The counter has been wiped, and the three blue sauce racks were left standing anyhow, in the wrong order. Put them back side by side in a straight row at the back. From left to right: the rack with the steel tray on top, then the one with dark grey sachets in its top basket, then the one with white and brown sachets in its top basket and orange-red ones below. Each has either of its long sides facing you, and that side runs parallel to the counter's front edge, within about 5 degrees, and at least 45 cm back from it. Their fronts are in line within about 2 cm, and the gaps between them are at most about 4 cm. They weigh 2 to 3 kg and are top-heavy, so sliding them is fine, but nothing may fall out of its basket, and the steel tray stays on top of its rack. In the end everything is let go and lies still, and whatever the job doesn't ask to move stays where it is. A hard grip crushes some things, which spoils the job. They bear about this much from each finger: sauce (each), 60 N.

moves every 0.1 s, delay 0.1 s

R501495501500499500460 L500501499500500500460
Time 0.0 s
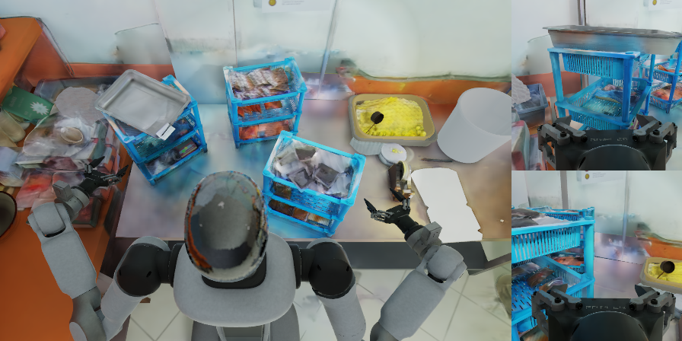C559 R604739370464527589593501537097e574752242 L370740404536527589593498463097e384755264

R502490501500498500460 L501502499500499500460
R504477505500496500464e530476495 L501504498499498500464
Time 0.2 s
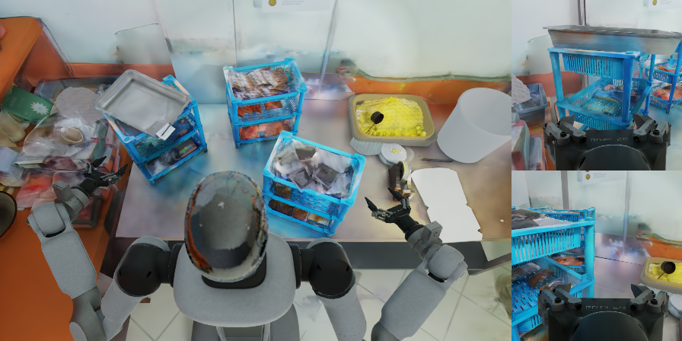C559 R604737370463527589592501538073e576750242 L370740404536526590593498463072e385756264

R504466508499495500483e541467495 L502506497499498501483e500492485
R497459514497492498493 L502508496499496501494e502491481
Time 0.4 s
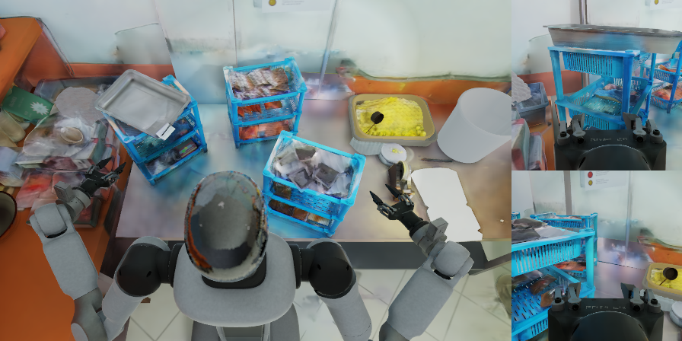C559 R604730371459526587591502542058e584745242 L370741403534527590594498465057e385755262

R489451520498489498500 L503511496498495500500
R475451526499487497500e553461524 L503511497499495500500
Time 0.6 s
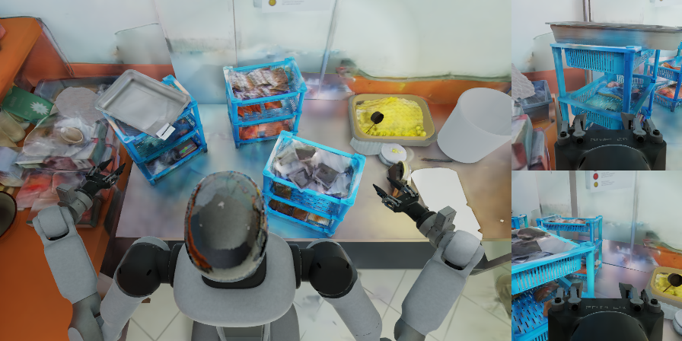C559 R601717377451528583586502550056e597737246 L370743402529528591595498470056e387755258

R466457530499488498500e550456525 L502511498499494500500
R456471531497488497500 L501511499499494500500e506494484
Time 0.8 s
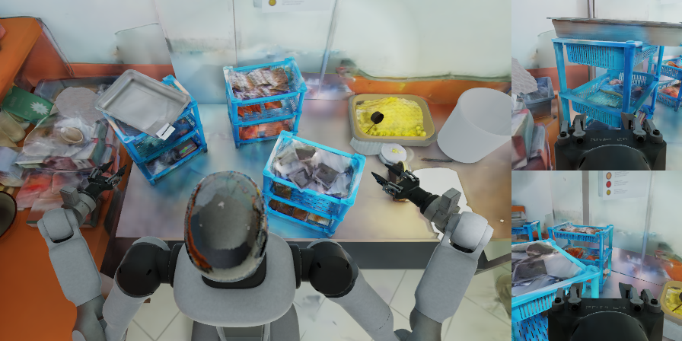C559 R594709383445530578582502557056e606729251 L370745402525528593597498475056e389755256

R450477531497488497500 L502510499499495501500e502490482
R444482530498489497500 L502511498499495501500
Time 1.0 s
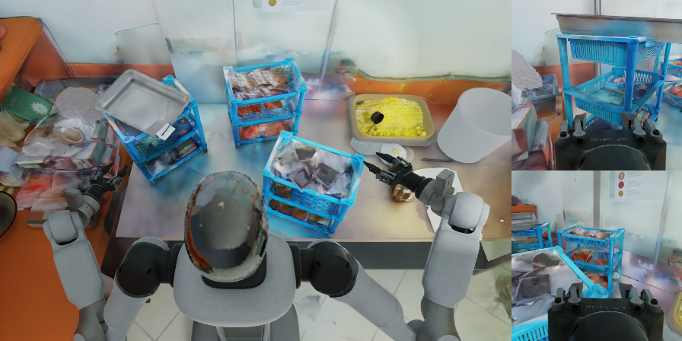C559 R586706389440532574578502562056e612725257 L370747402522529593597498478056e390754254

R443487529498490497500e529459531 L503509498499495500500
R440493527498490498500e526454530 L503509497499496500500e505494487
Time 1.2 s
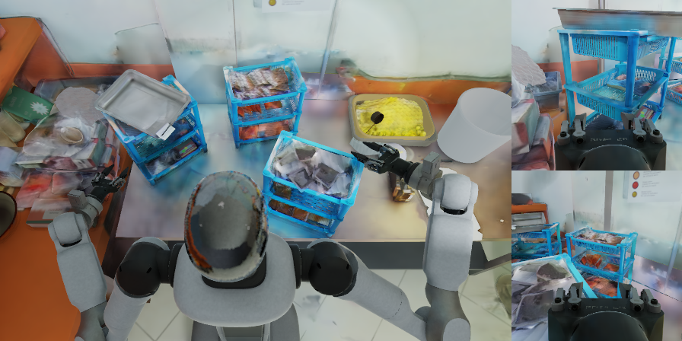C559 R572701397435533569573501568056e620715265 L370749401518530594598498482056e392753251

R440499526497491497500 L503509497499496500500e502490485
R439502524497492497500 L504510495498496500500
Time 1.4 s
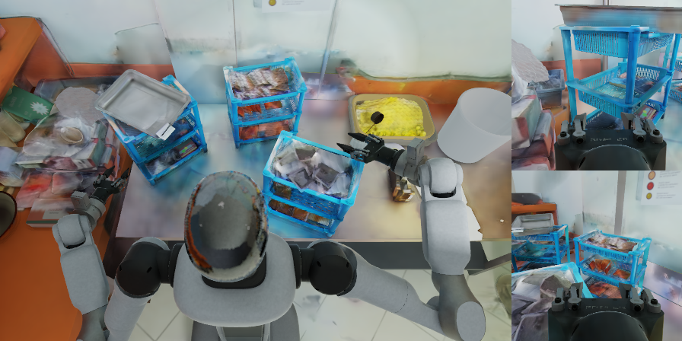C559 R564701402433535565570502571056e623709270 L370751401515530594599498485056e393753249

R438503523498492497500 L506508495499496500500
R438506522498492497500 L506508494499496500500
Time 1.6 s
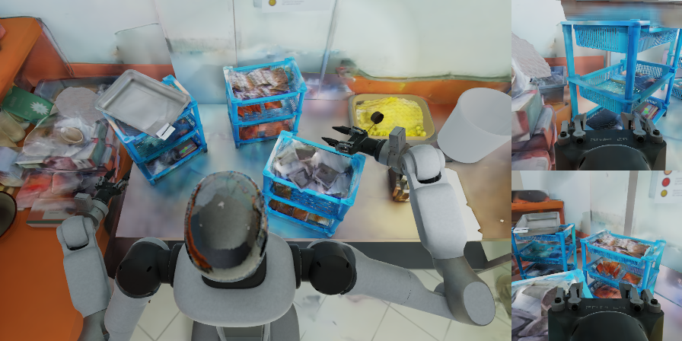C559 R549701409429537560565502576056e627698281 L371753399512531594599498488056e396752247

R438508521498493496500 L506509494498497500500e501488484
R438512520498494496500 L506509493498497501500e497483482
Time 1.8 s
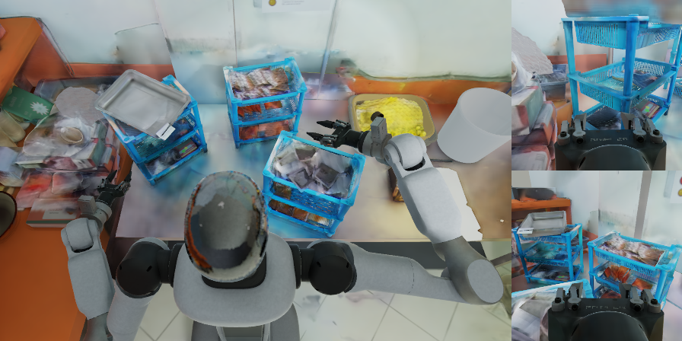C559 R539702413428539558563501578056e628691289 L371754399510532594600498491056e396751244

R438514519498494496500 L508509492498497501500
R439517518498495496500 L510509492498497500500
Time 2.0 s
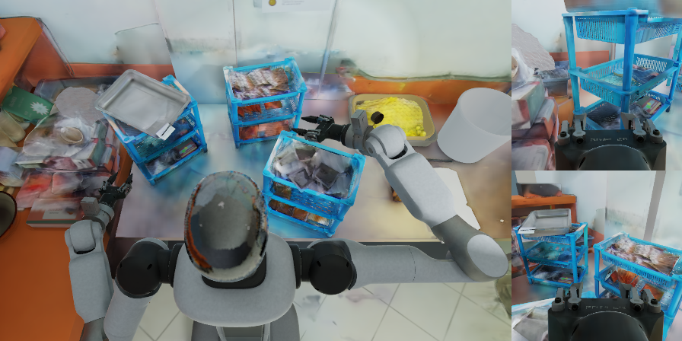C559 R527704418427541555560501580056e628681300 L373756397507533594600498493056e397749241

R440517518498496497500 L510509492498497500500e503489486
R439519516497496497500 L510509492498498500500e499484484
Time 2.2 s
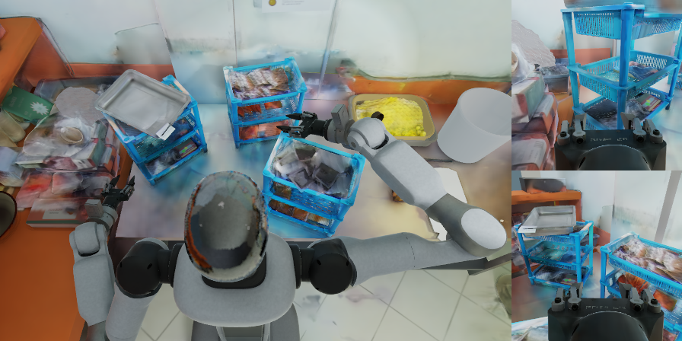C559 R512708423426543552558501582056e624671315 L374758395504535594600498496056e398746238

R440520517498496497500 L511510492497499500500
R440520517499497497500 L511510493498498500500
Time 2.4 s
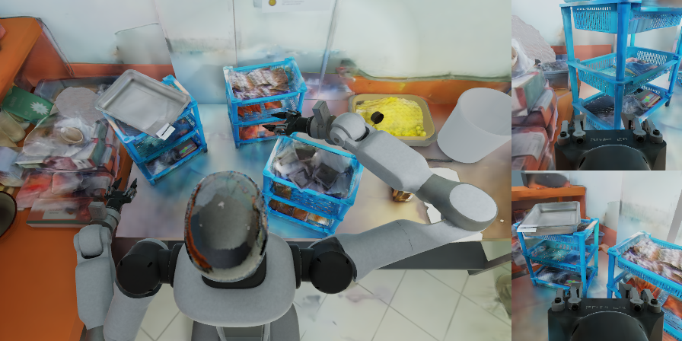C559 R500712428426545549556501583056e618666327 L376760393503536593600499497056e399745236

R441522517498498497500 L512511493498497500500
R440523515498498497500 L512511494498498500500e496484488
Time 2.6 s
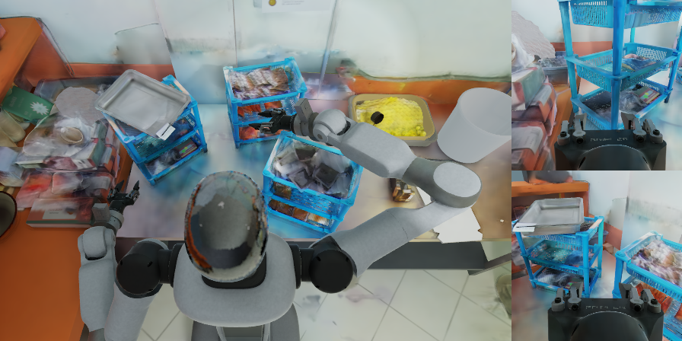C559 R491715430426547548555501584056e613663336 L378762392501537593600499499056e400743234

R441524516499498497500 L512511496498498500500e489481489
R441525517 L512514499497499500500
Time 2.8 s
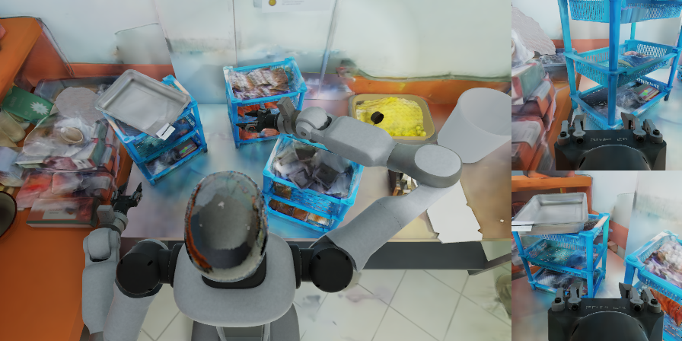C559 R479720434426549547554501584056e605661347 L379764391499539592600499501056e399741233

R442526518499499499500 L513513503498499499500
R447526518 L509513508499498500500
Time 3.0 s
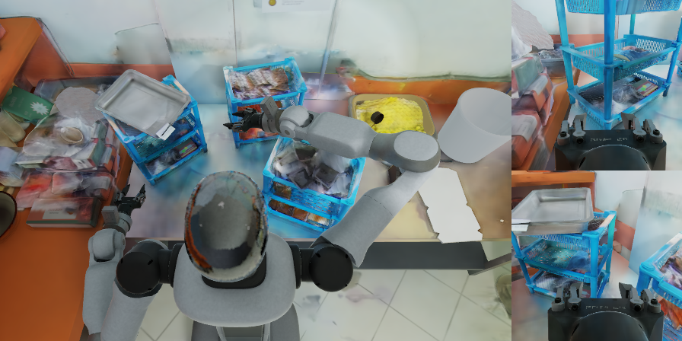C559 R467725438426550546553501584056e596662356 L382767391499540592600499502056e398741233

R452523519499500499500 L507513511499498500500e487502508
R462518517 L504511512e482499509
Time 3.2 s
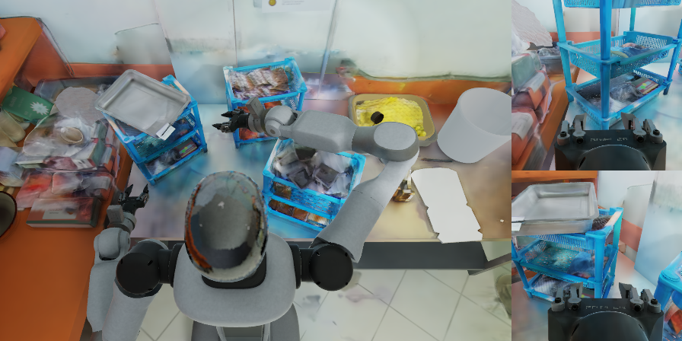C559 R458730442427551545553501585056e587664364 L383769393497540591600499504056e397741234

R469514515 L503510512499499500500
R481509511 L501507509
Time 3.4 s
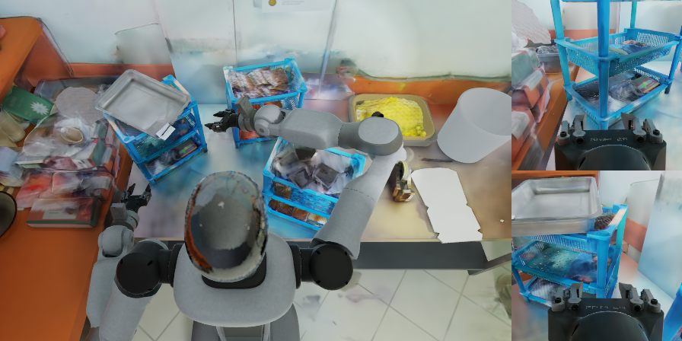C559 R451733445427551545553501585056e581665368 L384771396496541591600499505056e394742236

R488506508 L501504506e489498505
R495501505 L499502503e489495502
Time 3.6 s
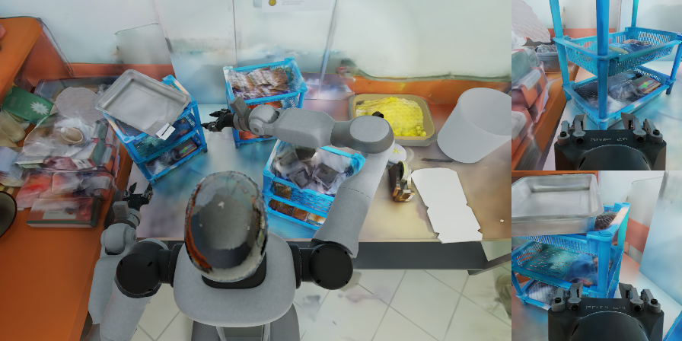C559 R449734447427551545553501585056e578667370 L384772397496541591600499505056e393742237

R498500502 L500502500
L500502499
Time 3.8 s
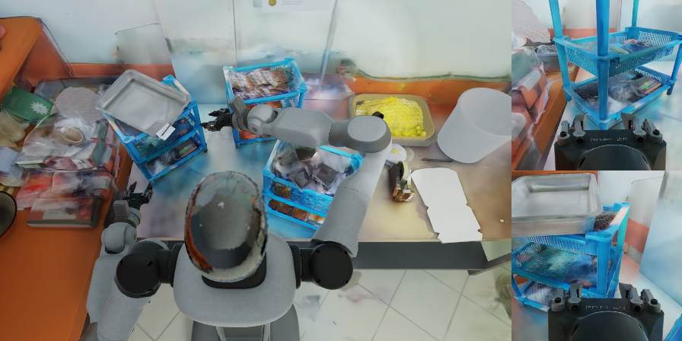C559 R448734447427551545553501585056e577667370 L384772397496541591600499505056e392742238

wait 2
R495503503500499500500 L500504505
R491506506 L500507511500500499500
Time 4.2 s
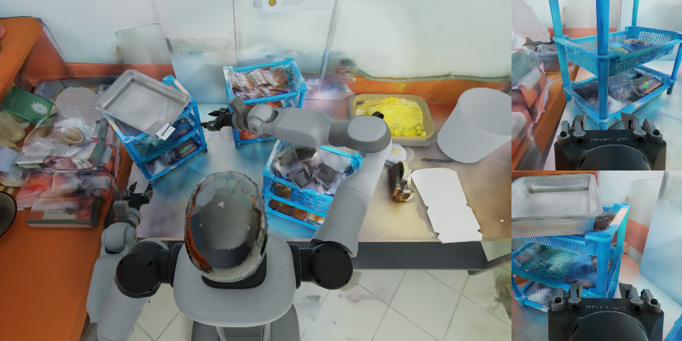C559 R448735448427551545553501585056e576667371 L385773398496541591600499505056e391742239

R482513510 L499511522
R475518514 L498516530e480512529
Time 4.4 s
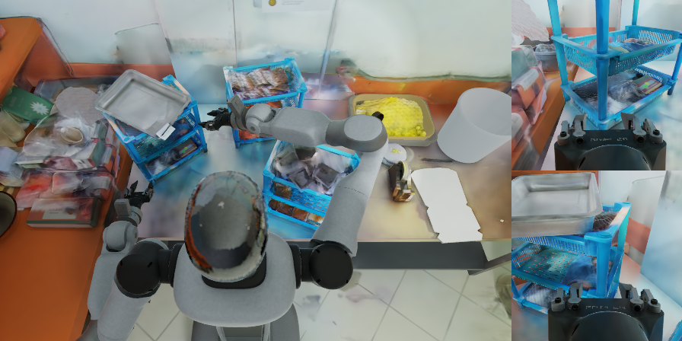C559 R445737450427551545553501585056e573669373 L385774402497541591600498505056e389745243

R474518513 L498515530e478509529
R479515512 L498513525
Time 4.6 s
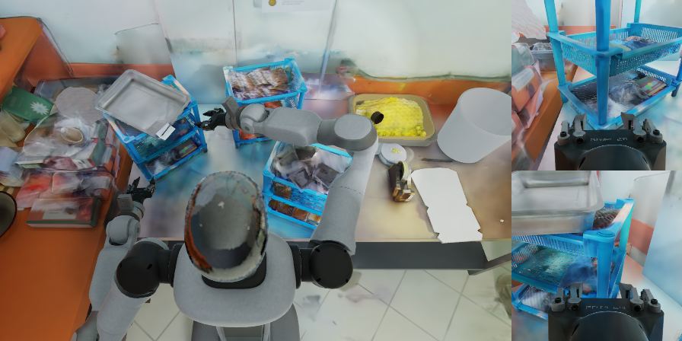C559 R439741452427551545553501585056e568672375 L385777408497541591600498505056e386747248

R486509509 L498509517
R491506506e493514504 L498506511
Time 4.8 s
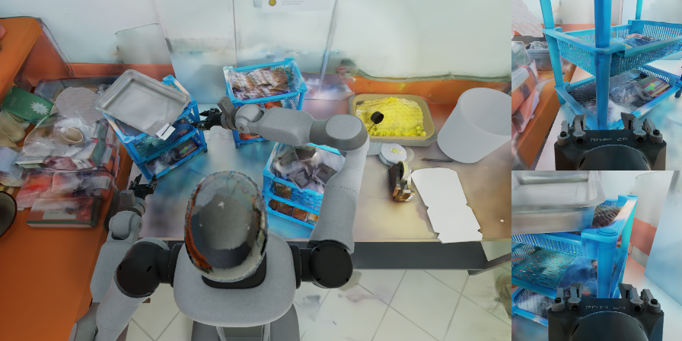C559 R436743454427551545553501585056e565674376 L385779412497541591600498505056e384748252

R496502503501499500460e499510502 L499503505500499500460e492497505
R499502501500500501460 L499501502500500500460e493496502
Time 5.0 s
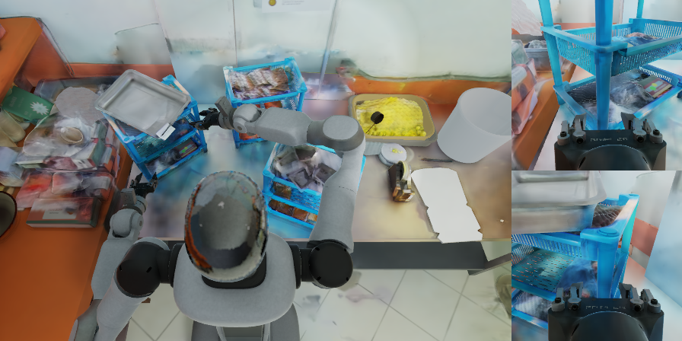C559 R435743455426551545552501585045e564676377 L384780413496541591600498506046e383749254

R500500500500500500460 L501500500500501500460
R500501498500499500473 L499500500500500500474
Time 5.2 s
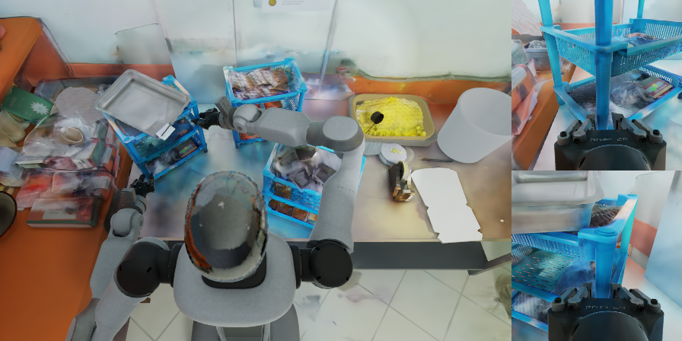C559 R436743456426550546553501585023e564676377 L384780413496541591600498505022e382748254

R499501497500499500477 L501500500500500500478
R499501497500499500477 L501500500500500500478
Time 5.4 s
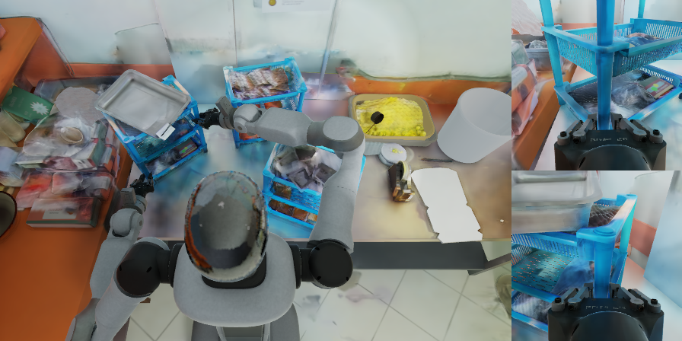C559 R436743456426550545553501585023e564676377 L384780413496541591600498505022e382748254

R499501497500499500477 L501500500500500500478
R499501497
R499500497
R499501497
R499501497
R499501497
R499501497
R499500497
R499500497
R501501498500500500490 L501500503
R504501498500501500490 L501498506
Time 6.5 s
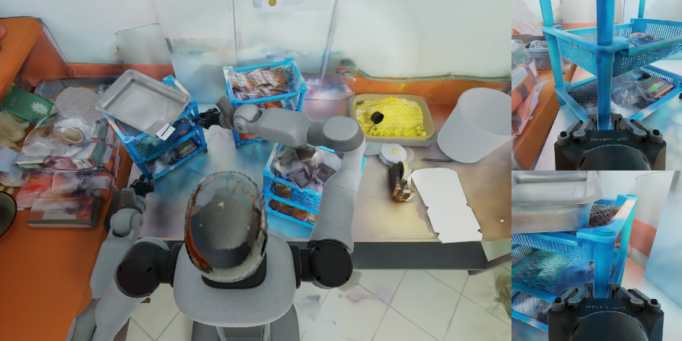C559 R436743456426550545553501585023e564676377 L384780414496541591600498505022e382748254

R509501500499504499490 L500496514
R512499501499505499490 L499495520502501500490e485500519
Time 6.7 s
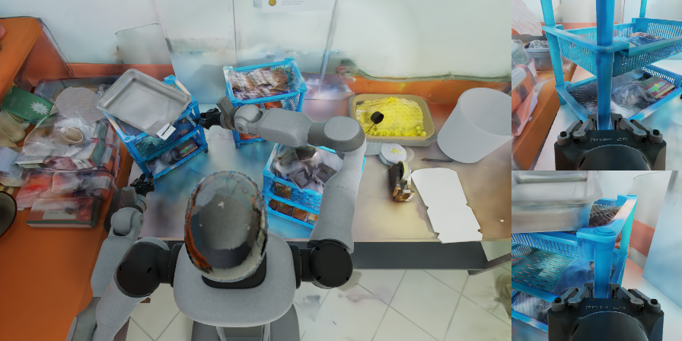C559 R437743456428550547555501583023e565676377 L385780416496542591600498505022e382749255

R511498502500506500490e510505498 L494494528e480499525
R511498508500508500490e508508499 L488494545e473501542
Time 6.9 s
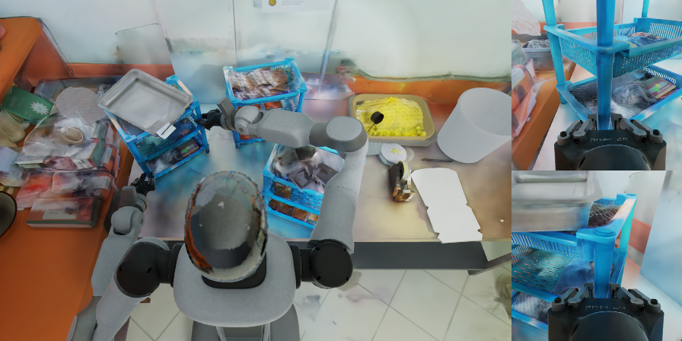C559 R440743456430551551559501581024e567677376 L386780417497542591600497504023e380749259

R507496512501509501490 L479493562503500501490e464503559
R501497509500507501490 L475494555e472501553
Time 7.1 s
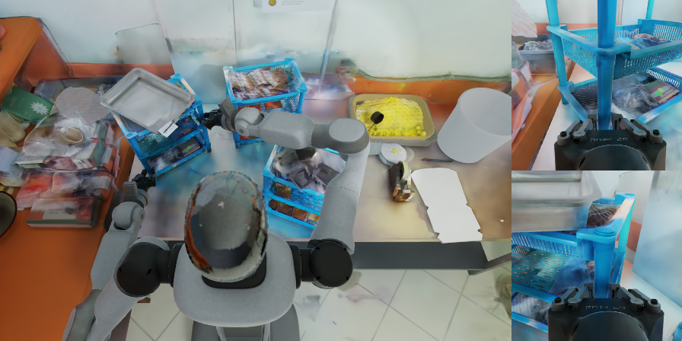C559 R441743457432551553562501578024e568678376 L387778415498541591600497504023e378750262

R500495507501505501490 L469498569e458499567
R493496503500503501490 L469497550e473496548
